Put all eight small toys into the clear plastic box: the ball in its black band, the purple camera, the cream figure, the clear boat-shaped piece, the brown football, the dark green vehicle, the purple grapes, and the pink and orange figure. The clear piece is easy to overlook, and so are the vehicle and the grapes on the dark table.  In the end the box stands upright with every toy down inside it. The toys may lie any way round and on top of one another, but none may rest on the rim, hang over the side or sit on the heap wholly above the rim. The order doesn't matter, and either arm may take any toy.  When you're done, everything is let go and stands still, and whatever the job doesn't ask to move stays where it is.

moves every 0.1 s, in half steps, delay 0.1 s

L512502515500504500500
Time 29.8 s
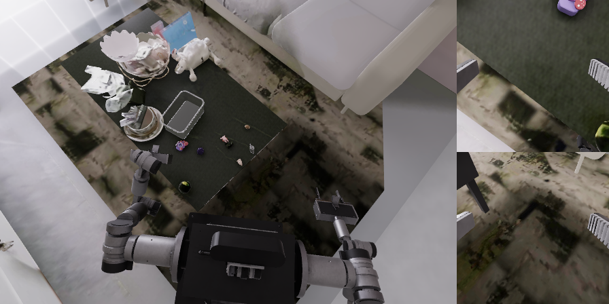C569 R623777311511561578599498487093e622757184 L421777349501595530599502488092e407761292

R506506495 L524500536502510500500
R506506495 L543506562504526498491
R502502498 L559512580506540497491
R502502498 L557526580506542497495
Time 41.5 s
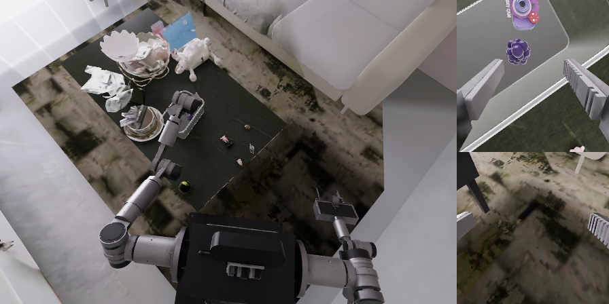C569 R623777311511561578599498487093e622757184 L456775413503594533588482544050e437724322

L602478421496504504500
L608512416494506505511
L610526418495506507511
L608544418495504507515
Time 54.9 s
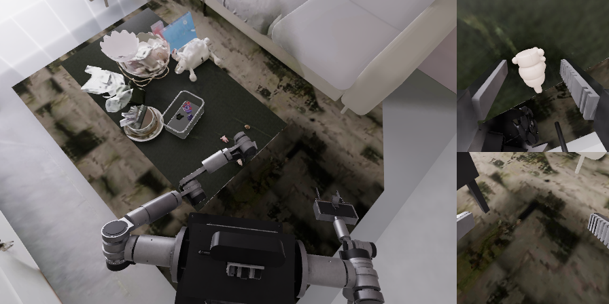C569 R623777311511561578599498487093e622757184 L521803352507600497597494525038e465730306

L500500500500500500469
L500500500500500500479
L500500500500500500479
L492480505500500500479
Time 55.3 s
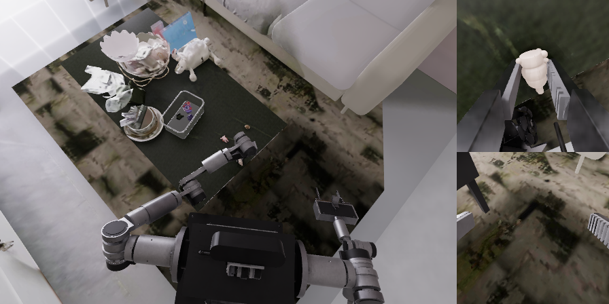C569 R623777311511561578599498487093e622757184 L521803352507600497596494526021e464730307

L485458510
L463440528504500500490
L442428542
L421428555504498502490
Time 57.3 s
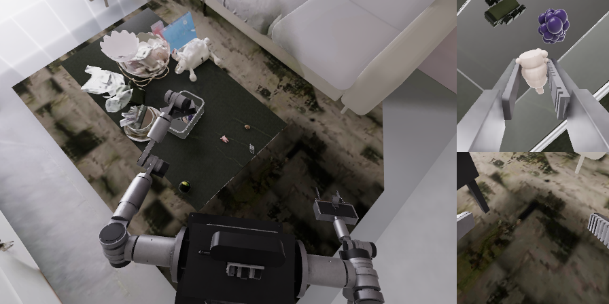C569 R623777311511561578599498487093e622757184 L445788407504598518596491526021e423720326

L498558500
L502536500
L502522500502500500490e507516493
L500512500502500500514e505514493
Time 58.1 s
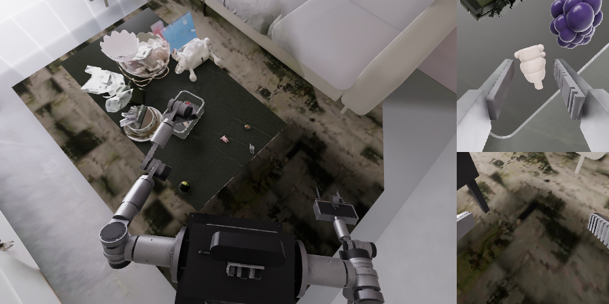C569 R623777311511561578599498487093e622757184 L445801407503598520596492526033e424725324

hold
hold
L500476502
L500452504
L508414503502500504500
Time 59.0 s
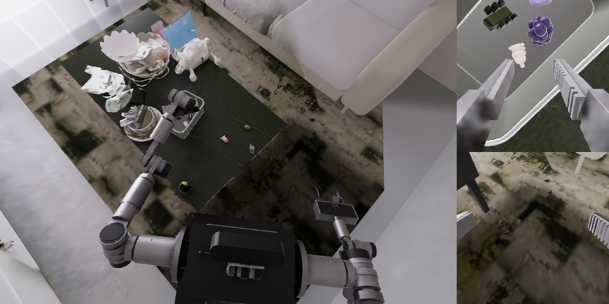C569 R623777311511561578599498487093e622757184 L451776406500597522596494526033e427720326

L611456452507500505500
L619496443505500506517
L619518443507502505517
L614544441505502506524
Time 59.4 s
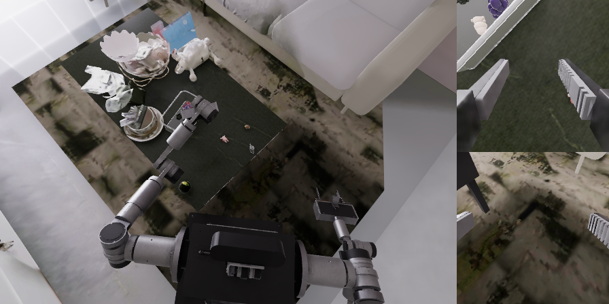C569 R623777311511561578599498487093e622757184 L473769396496596527596497526046e440722323

L610556442505500506516
L595568447505500506509
L586574454504502504500
L555568470
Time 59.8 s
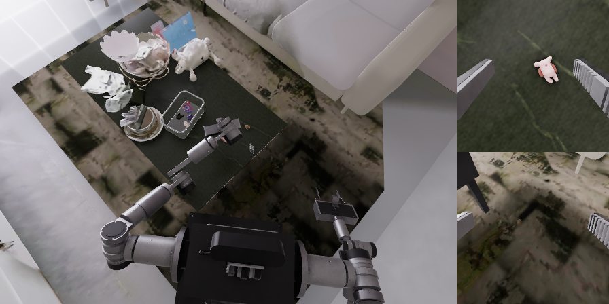C569 R623777311511561578599498487093e622757184 L495781385492595531597499526067e453728315

L530560483502500502500
L515532492
L502510498
hold
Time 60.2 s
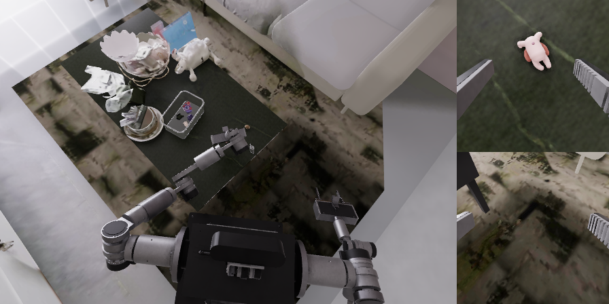C569 R623777311511561578599498487093e622757184 L500791381491594532597501526067e457731311

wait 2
L499520508500496500500
L500540516498492500500
L498546518
L498544518500498500500
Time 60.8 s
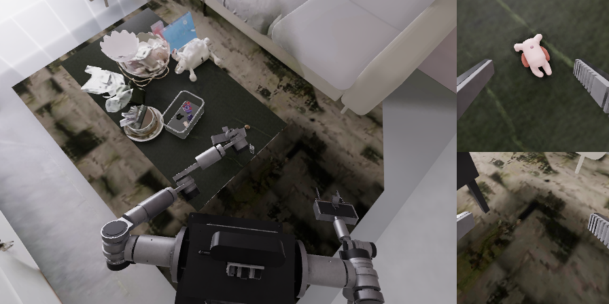C569 R623777311511561578599498487093e622757184 L500797383490594531596501529067e458730311

L497534512
L499520508
L500510504502500500460
L500506502500500500460
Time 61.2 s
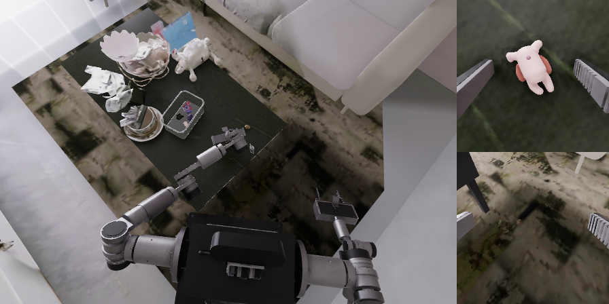C569 R623777311511561578599498487093e622757184 L500803386489594531595501530062e459728312

L500504500500500500460
L500500500500500500460
L500500500500500500469
L500500500500500500474
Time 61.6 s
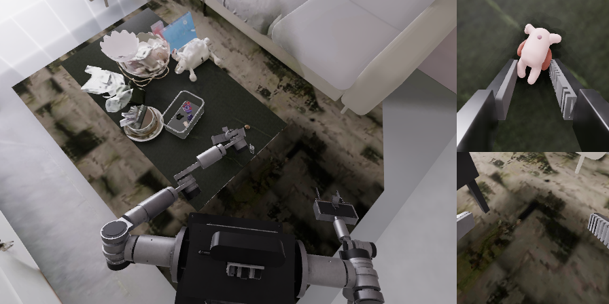C569 R623777311511561578599498487093e622757184 L500803386489594532595501530026e459728312

L500500500500500500474
L496480502500500498474
L492460503
L469434513504500498490
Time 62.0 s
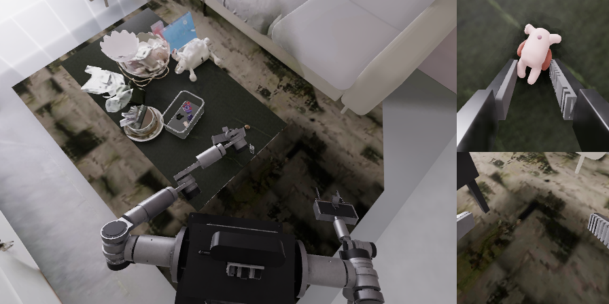C569 R623777311511561578599498487093e622757184 L500801386490595531595500530026e458729312

L448414524508502497490
L423418533508502495490
L410426538508502495490
L399438547510502495490
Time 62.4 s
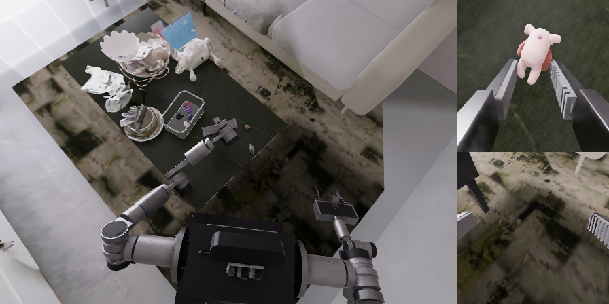C569 R623777311511561578599498487093e622757184 L488783392494593536596495528026e447732315

L397444551509502493490
L393460556509502493490
L392470562511502493490
L394492566511502495490
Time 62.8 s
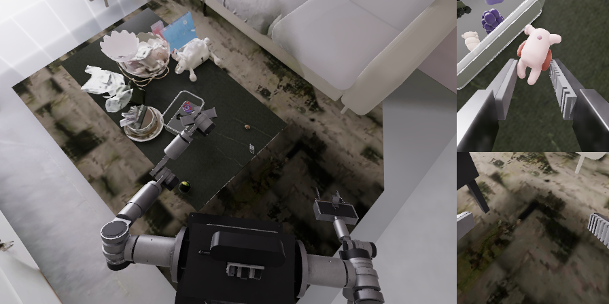C569 R623777311511561578599498487093e622757184 L467773403499590543596489525026e431734319

L397508570510502495490
L409538572509502493490
L422560575509502493490
L446572560506502495490
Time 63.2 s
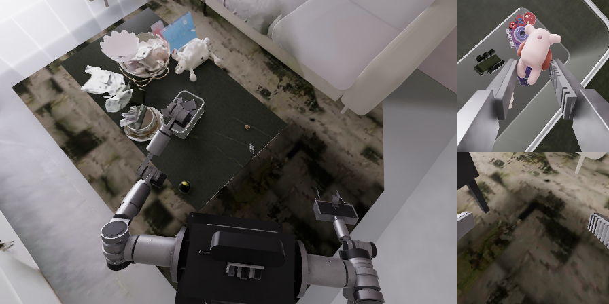C569 R623777311511561578599498487093e622757184 L447777419505587550596482522026e418734320

L467572550506502497490
L486560536
L494546523502500498490
L500530514
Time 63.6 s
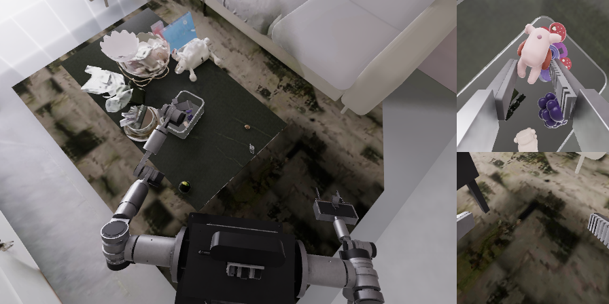C569 R623777311511561578599498487093e622757184 L440792428507585552596480521026e415734320

L499520510
L501510506502500500514
L500504504502500500513
L500502502500500500510
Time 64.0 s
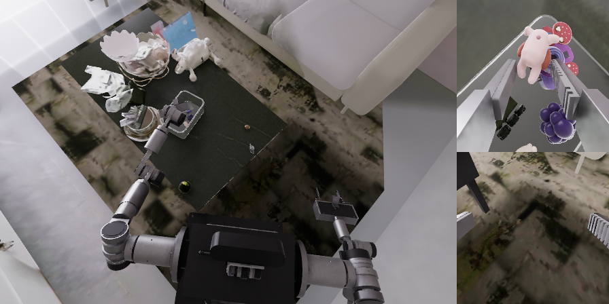C569 R623777311511561578599498487093e622757184 L440795430507584553596479520034e416734320

hold
hold
hold
hold
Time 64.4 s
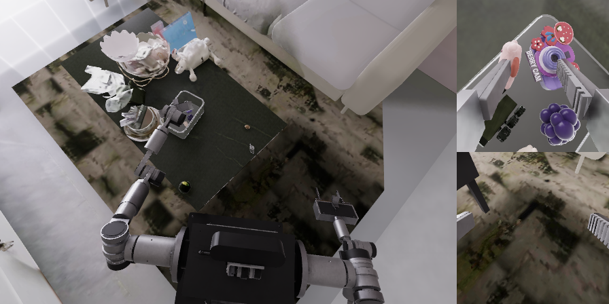C569 R623777311511561578599498487093e622757184 L440796430507585553596479520039e416733320

L502478496
L503456494498502500500
L520430482
L535412470498504500500
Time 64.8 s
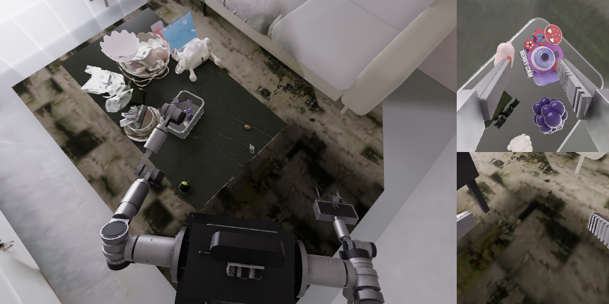C569 R623777311511561578599498487093e622757184 L441789428508585552596479520039e416733320

L561422453496506500500
L582432441494506499500
L595454433494508499500
L597472433496508500500
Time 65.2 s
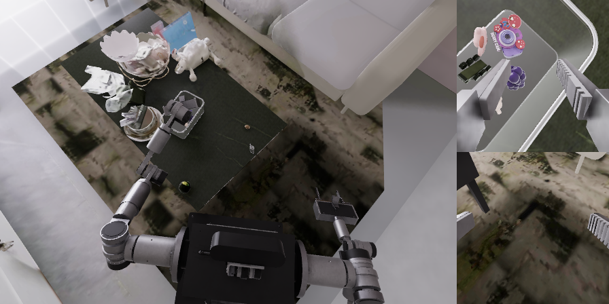C569 R623777311511561578599498487093e622757184 L455773418510587549596479516039e420732321

L603490430494508501500
L609498428494510501500
L611506428494510501500
L609512428492508501500
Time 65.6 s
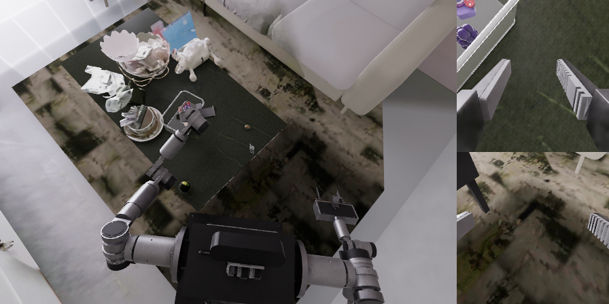C569 R623777311511561578599498487093e622757184 L477771403513588545597480511039e431735319

L607518430492508499511
L604520434494510499511
L603526432494510501513
L607530432494508501508e571506466
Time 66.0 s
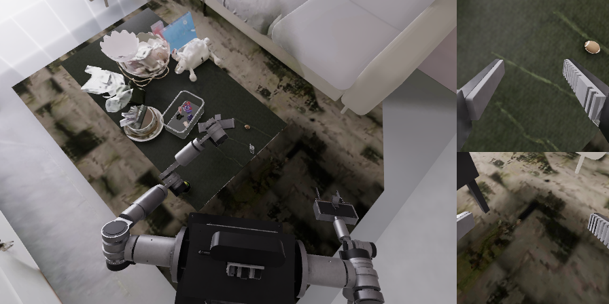C569 R623777311511561578599498487093e622757184 L500774389516591540598481505052e444736314

L609534432494508501506e570504462
L607536432494506499500
L598536439496506498500
L590538444498506500500
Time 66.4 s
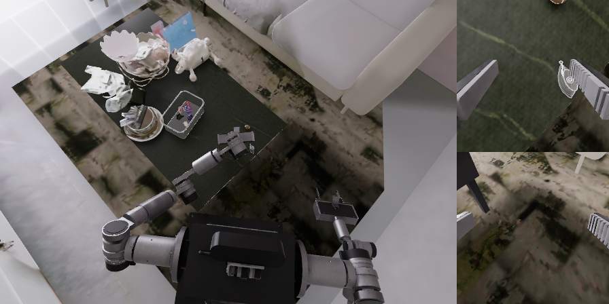C569 R623777311511561578599498487093e622757184 L522782375517592535598481501060e457736308

L568532458
L549526473498502500500
L525514487e506488503
L506502497e495494509
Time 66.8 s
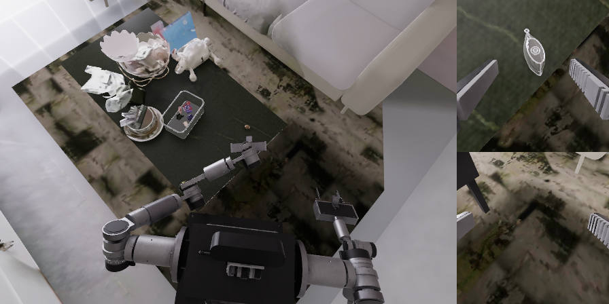C569 R623777311511561578599498487093e622757184 L535788367518593533598481499060e465734303

hold
hold
hold
L501522510500500500494
L504542520500498500494
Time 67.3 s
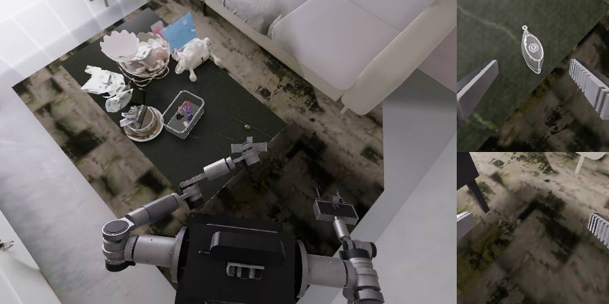C569 R623777311511561578599498487093e622757184 L536789367518593533598481499059e465733304

L504548522
L508546519
L507534513
L505520510e499488510
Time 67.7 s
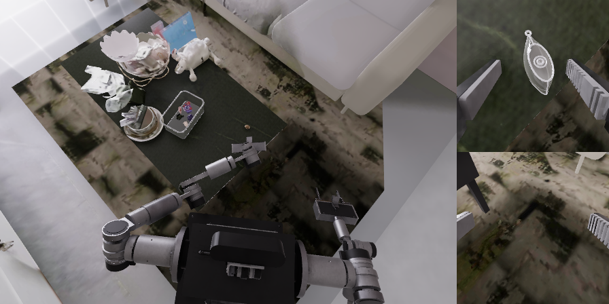C569 R623777311511561578599498487093e622757184 L536799371517593533598482500055e466732305

L503510506500500500460e495490511
L500504504500500500460
L500504502500500500460
L500502500500500500469
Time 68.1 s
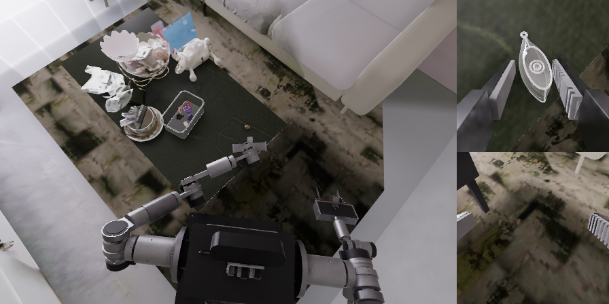C569 R623777311511561578599498487093e622757184 L537801372518593533598481500027e466730306

L500500500500500500477
L500500500500500500477
L492480505502500500477
L485460510
L451444529504498502490
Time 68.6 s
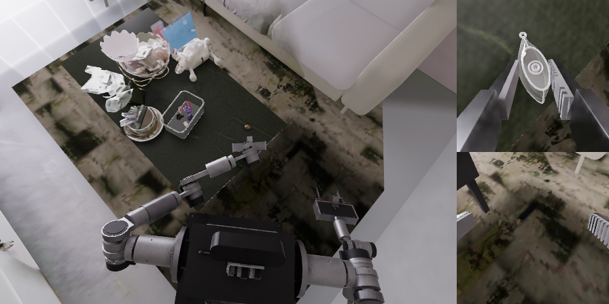C569 R623777311511561578599498487093e622757184 L536799373518593533598481500024e464730307

L423432549506498501490
L402440561508498501490
L396446566510498501490
L393452566510496503490
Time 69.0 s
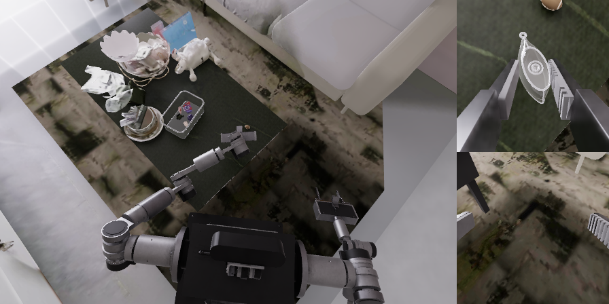C569 R623777311511561578599498487093e622757184 L520785383517591539598481500024e453733312

L393454568510496503490
L389458570512496503490
L385460573512496503490
L385468573512496503490
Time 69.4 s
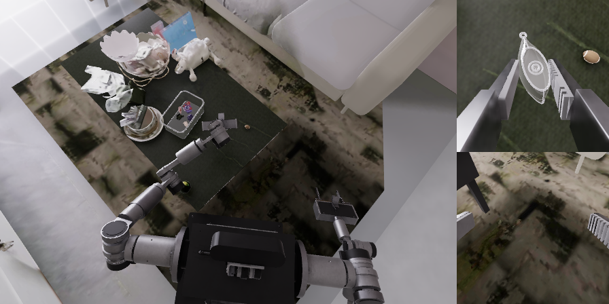C569 R623777311511561578599498487093e622757184 L497776398514587546599483501024e438734318

L387472573512496503490
L389484572512496503490
L389490574512496501490
L391514574512496501490
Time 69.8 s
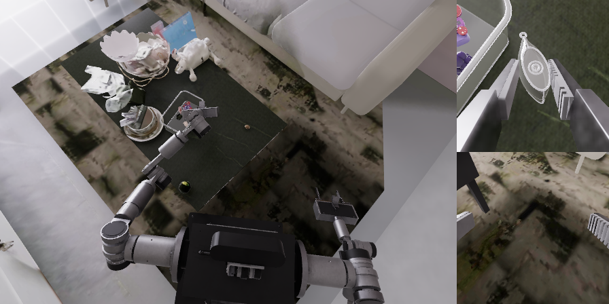C569 R623777311511561578599498487093e622757184 L474771413512583555599485502024e424733320

L396534576510496503490e459508494
L424564559508498503490e481516490
L455584545508498501490
L479582524
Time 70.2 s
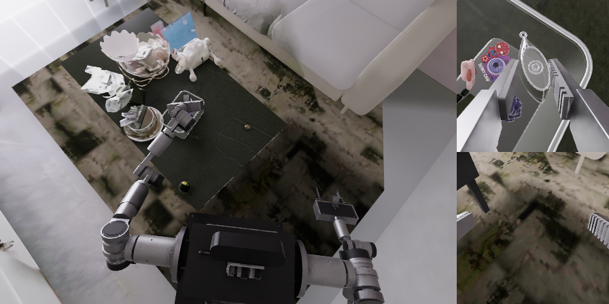C569 R623777311511561578599498487093e622757184 L455780428509578561599486503024e416735319

L493564513
L501540506502500500490
L502522502
L500512500500500500514
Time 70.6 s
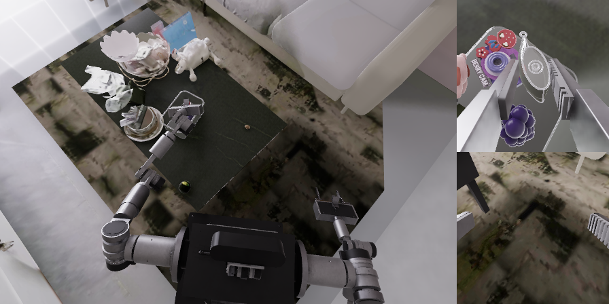C569 R623777311511561578599498487093e622757184 L453792431509577563599486503024e416738318

L500506500500500500513
L500502500500500500509
hold
hold
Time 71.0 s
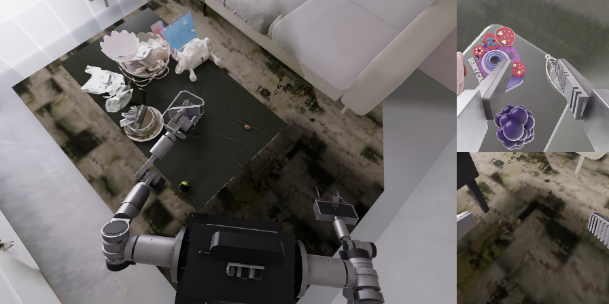C569 R623777311511561578599498487093e622757184 L453793431509577563599486503036e417738317

hold
hold
hold
L500476498
L501452494502504502500
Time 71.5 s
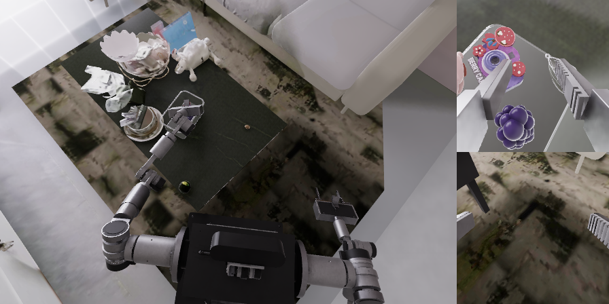C569 R623777311511561578599498487093e622757184 L453793430509578562599486503036e416738318

L530424479504510502500
L554408464506514503500
L589430450508520503500
L613460444508522503500
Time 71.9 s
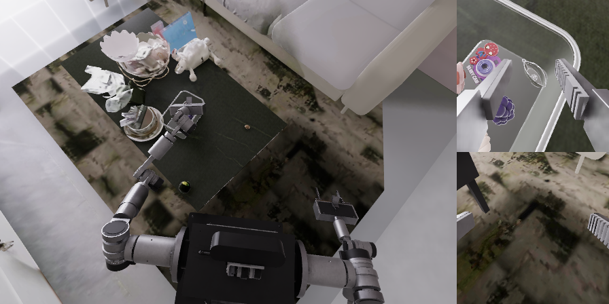C569 R623777311511561578599498487093e622757184 L462776425513575565599487494036e416738317

L624488442507524505500
L625502446509524505500
L625518446511526505510
L629528444511526505510
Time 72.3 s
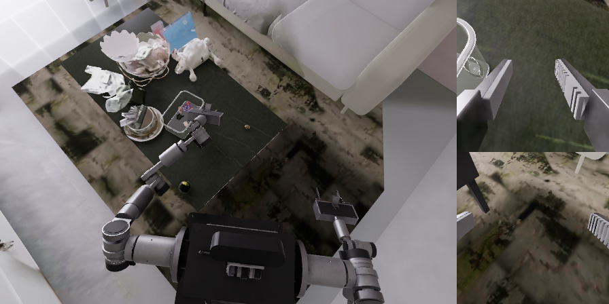C569 R623777311511561578599498487093e622757184 L488774414522571566597492476039e424742315

L627538446509524505514e559526469
L625544448508524503510e563524467
L616554453506520503505
L604560459506516503500
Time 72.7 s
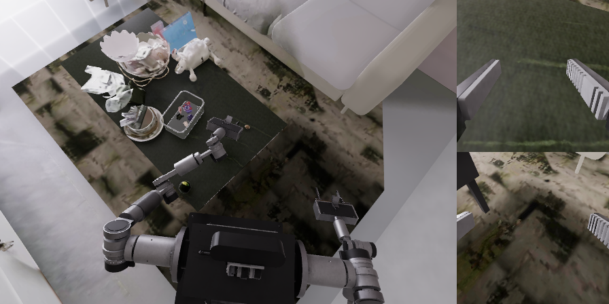C569 R623777311511561578599498487093e622757184 L514782403532568566591497459056e435747309

L571556470504512502500
L542554481502508500500
L517530494e520512480
L506508497e515508486
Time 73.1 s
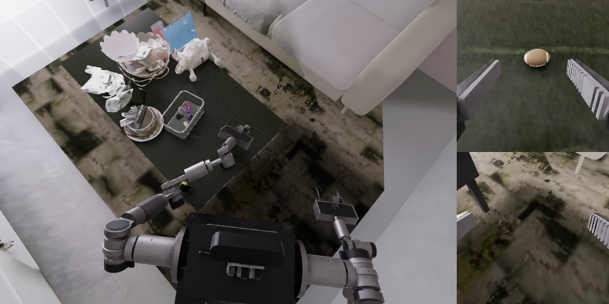C569 R623777311511561578599498487093e622757184 L527794398536566566588500452056e442749305

hold
hold
hold
L509514513502498500500
L519528526506494499500
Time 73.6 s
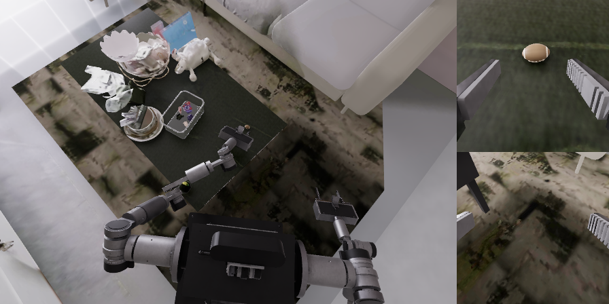C569 R623777311511561578599498487093e622757184 L528795398536566566588500452056e444749303

L522532532506494497500
L524528534
L515520525
L512508517
